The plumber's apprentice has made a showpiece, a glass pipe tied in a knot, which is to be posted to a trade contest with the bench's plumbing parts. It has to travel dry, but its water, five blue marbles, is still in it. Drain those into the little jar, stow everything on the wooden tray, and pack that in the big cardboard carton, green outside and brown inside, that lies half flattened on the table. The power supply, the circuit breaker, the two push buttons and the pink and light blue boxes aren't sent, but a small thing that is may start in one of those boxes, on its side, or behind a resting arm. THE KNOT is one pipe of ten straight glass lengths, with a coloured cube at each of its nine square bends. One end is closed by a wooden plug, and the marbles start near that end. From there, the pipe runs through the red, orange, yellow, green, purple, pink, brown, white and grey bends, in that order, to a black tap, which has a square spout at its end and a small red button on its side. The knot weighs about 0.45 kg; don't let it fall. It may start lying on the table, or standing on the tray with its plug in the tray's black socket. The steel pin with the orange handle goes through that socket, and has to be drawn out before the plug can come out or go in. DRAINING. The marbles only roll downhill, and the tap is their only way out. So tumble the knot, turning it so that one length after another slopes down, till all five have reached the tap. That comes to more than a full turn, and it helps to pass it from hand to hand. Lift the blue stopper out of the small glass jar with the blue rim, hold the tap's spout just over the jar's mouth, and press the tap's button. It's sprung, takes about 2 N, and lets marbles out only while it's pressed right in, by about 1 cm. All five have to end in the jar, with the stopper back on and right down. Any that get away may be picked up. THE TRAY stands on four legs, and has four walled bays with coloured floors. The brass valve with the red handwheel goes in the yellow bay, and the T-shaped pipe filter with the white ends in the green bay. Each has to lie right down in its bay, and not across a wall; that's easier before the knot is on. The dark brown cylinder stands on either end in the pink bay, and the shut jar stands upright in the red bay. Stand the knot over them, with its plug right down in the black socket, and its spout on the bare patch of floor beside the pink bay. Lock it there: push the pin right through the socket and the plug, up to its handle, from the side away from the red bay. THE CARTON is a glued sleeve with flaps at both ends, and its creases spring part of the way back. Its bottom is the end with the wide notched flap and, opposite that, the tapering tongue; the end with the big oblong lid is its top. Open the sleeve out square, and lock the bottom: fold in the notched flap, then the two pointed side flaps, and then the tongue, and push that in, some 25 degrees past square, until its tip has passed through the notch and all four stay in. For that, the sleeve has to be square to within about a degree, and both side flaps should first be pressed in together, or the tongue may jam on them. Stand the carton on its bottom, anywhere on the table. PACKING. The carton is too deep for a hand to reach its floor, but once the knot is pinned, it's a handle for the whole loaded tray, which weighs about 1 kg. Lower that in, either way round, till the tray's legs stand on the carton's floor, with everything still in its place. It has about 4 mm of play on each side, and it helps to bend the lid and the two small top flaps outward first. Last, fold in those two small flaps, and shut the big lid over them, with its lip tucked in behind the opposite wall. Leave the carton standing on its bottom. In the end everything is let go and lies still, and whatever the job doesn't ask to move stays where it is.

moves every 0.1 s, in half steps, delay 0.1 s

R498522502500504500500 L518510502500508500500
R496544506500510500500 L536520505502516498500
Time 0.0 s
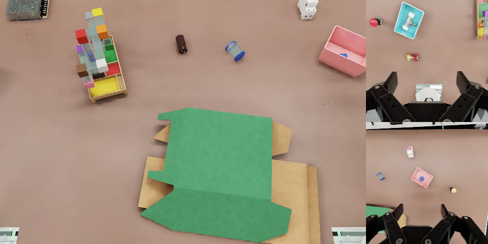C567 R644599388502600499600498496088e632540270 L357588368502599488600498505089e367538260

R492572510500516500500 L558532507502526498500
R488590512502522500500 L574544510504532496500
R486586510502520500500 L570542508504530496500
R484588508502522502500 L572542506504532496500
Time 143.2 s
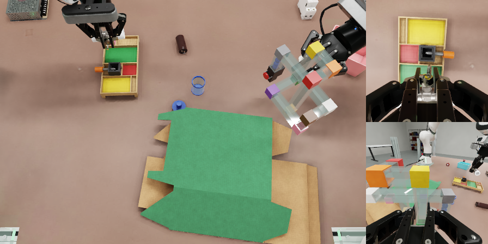C567 R574659352420544459454499589024e618551290 L450679386503598480400501494022e389567304

L519556538506506504490
L515550538506504504490
L511548538506504504490
L509544538506504504490
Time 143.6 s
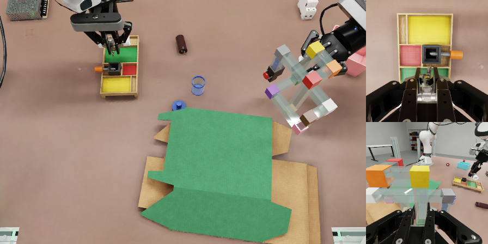C567 R574659352420544459454499589024e618551290 L451686386502598480400501496022e390571307

L509540538506502502490
L509536536506502502490e503540526
L507534536508502504490
L507534534506500504490
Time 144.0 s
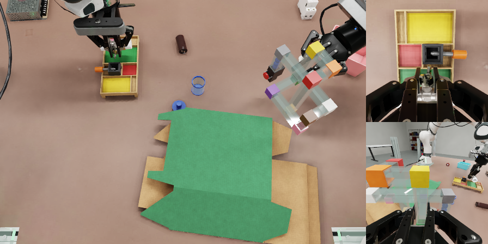C567 R574659352420544459454499589024e618551290 L452690386501598480400501498022e391573309

L505532534506498502490
L503532534506498502490
L503526534506498502490
L503520532506498502490
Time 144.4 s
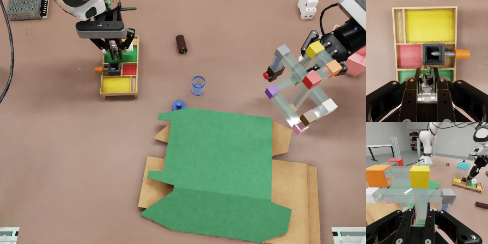C567 R574659352420544459454499589024e618551290 L452692387501598480400501498022e391574309

L503516532506498502490
L503512532506498502490
L503512532506498502490
L503512532506498502490
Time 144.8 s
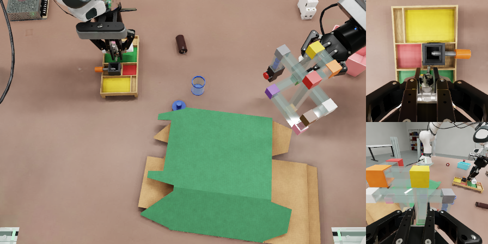C567 R574659352420544459454499589024e618551290 L452693387501598481400501499022e391575310

L505512528504496502490
L506510520
L506508512
L504502504
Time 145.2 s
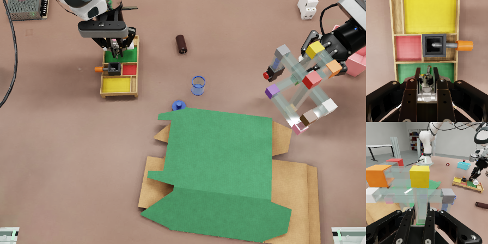C567 R574659352420544459454499589024e618551290 L453695391501598483400501498022e391577311

hold
L498494496
L496494494
L494494492
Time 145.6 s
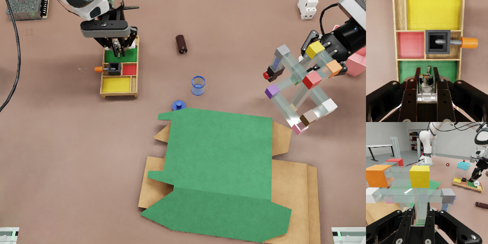C567 R574659352420544459454499589024e618551290 L453695391501598483400501497022e391579312

L494494492
L496494494
L496494494
L496494496
L496494496
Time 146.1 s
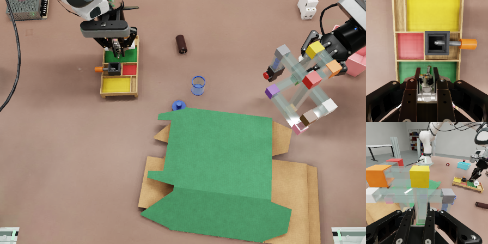C567 R574659352420544459454499589024e618551290 L453695391501598482400500497022e391578312

L498496496
L498498496
L498500496
L498502496
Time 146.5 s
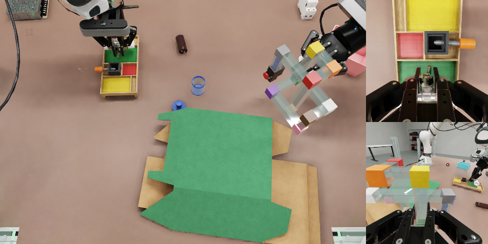C567 R574659352420544459454499589024e618551290 L453694391501598482400500497022e391578312

L498502496
L498502496
hold
hold
hold
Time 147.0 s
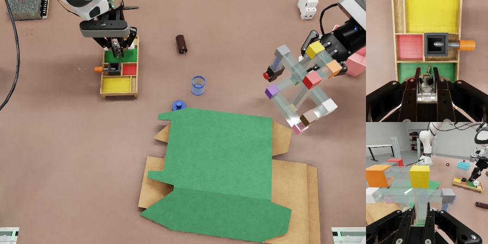C567 R574659352420544459454499589024e618551290 L453694390500598482400500497022e391578312

hold
hold
hold
hold
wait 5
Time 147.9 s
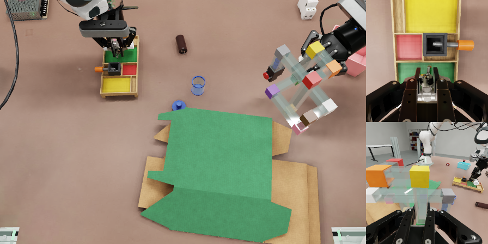C567 R574659352420544459454499589024e618551290 L452694391500598482400500497022e391578311

hold
L500504500
L500506500
L500510500
L500512500
L502516500
L502520500
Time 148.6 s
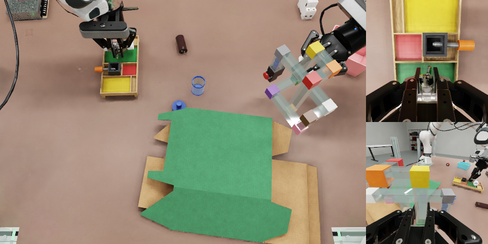C567 R574659352420544459454499589024e618551290 L452695390500598483400500497022e391578311

L502524502
L502526502
L504524504
L506524504
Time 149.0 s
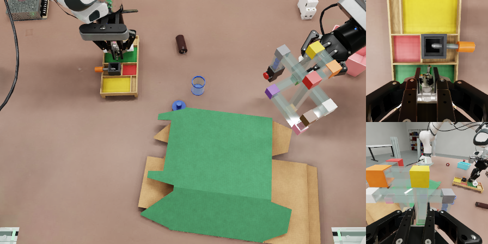C567 R574659352420544459454499589024e618551290 L452697390500598483400499497022e391578311

L506526506
L506528506
L506528506
L506524506
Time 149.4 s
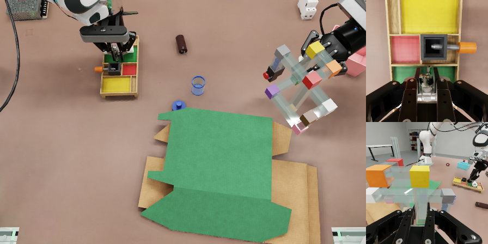C567 R574659352420544459454499589024e618551290 L452698390500598483400500497022e391578312

L506520506
L506518506
L506518506
L506518506500500500514
L506518506500500500510
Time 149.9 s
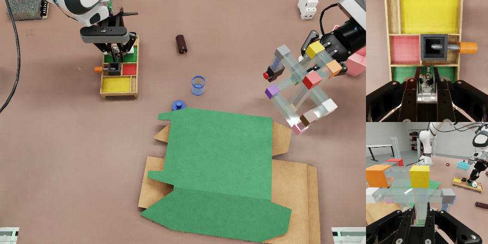C567 R574659352420544459454499589024e618551290 L452699390500598483400500497022e391579312

L506518506500500500510e496520514
L506516506500500500505e494520512
L508504506
L506492506
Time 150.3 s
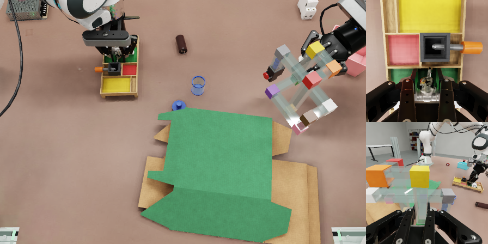C567 R574659352420544459454499589024e618551290 L452702390499599483400499497032e392581313

L502492502
L498492500
L496492498
L496492498
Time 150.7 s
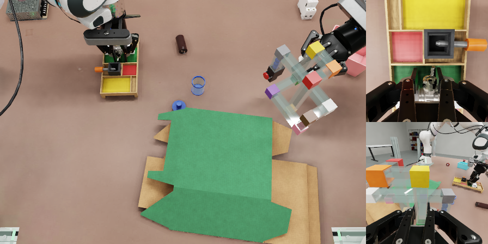C567 R574659352420544459454499589024e618551290 L453702391501599483400500497031e391582314

L496492496
L496492496
L496494496
L496494496
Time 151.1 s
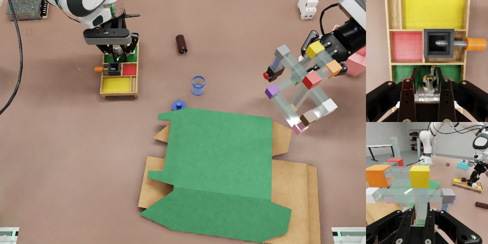C567 R574659352420544459454499589024e618551290 L453702391501599483400500497031e391582314

L496494498
L498496498
L498496498
L498496498
L498496498
L498496498
L498496498
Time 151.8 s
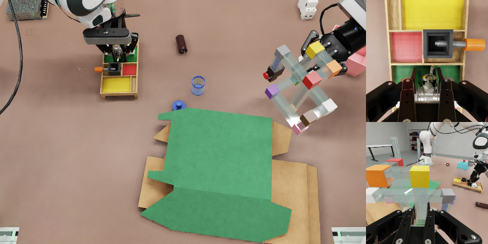C567 R574659352420544459454499589024e618551290 L453701391500598483400500497031e391581314

hold
hold
L498502496
L498502496
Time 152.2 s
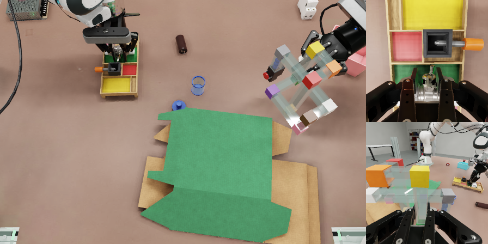C567 R574659352420544459454499589024e618551290 L453701391500598483400500497031e391581313

L498502496
L498490498
L498478500
L500450504
L500426508
L506402506500494498500
L512388504498488494500
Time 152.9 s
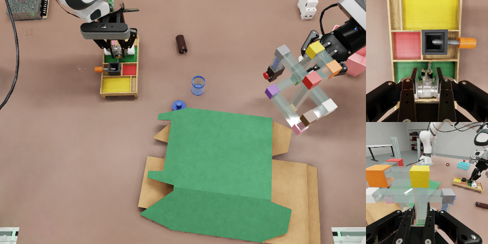C567 R574659352420544459454499589024e618551290 L452693392499599484400498497031e390577312

L524388499498476490500
L534396491496468488500
L548418481496458484500
L557438473494454484500
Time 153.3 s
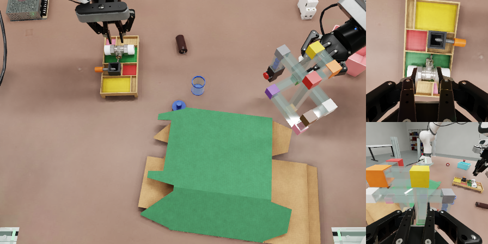C567 R574659352420544459454499589024e618551290 L455676392503599486401500484031e389571308

L567462463494450482540
L573478462494448482540
L581492460494446480540
L585498458494446480530
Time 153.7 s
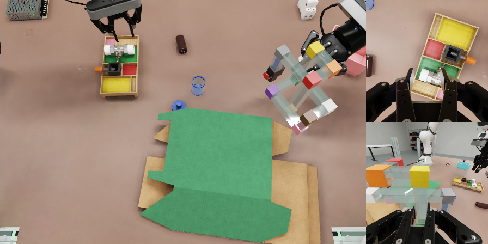C567 R574659352420544459454499589024e618551290 L464671387512598485409505459056e389567304

L587498456494446480517
L585498456492446482500
L585494458492448482500
L583494460490448482500
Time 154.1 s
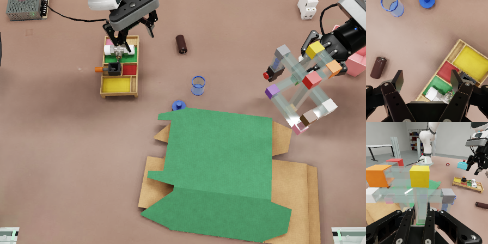C567 R574659352420544459454499589024e618551290 L476672381523597487423510436074e391564302

L585492462488448480500
L583492462488446480500
L581496466486446480500
L579498466486446482500
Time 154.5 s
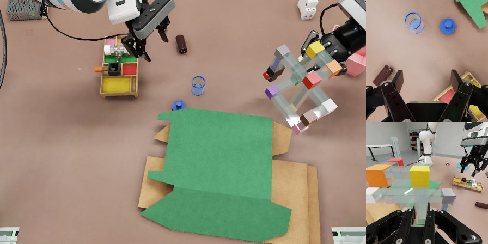C567 R574659352420544459454499589024e618551290 L488672375533594489443511418074e393563299

L573510470484448480500
L567520473484448480500
L558540479482450480500
L550554485482450482500
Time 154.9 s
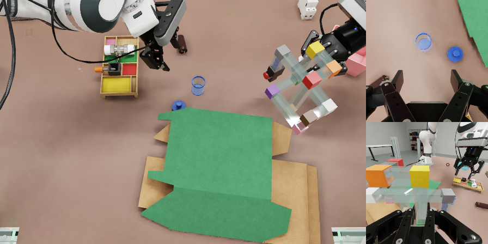C567 R574659352420544459454499589024e618551290 L498674370542590492466507406074e395563298

L538546495486464484500
L538550501488470486500
L538546507490476488500
L538544509492478488500
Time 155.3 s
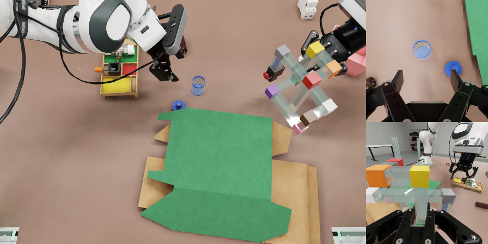C567 R574659352420544459454499589024e618551290 L501681367547588493481503402074e397565299

L538540509494482488500
L536534511494484490500
L534528511496488490500
L532522515496490492500
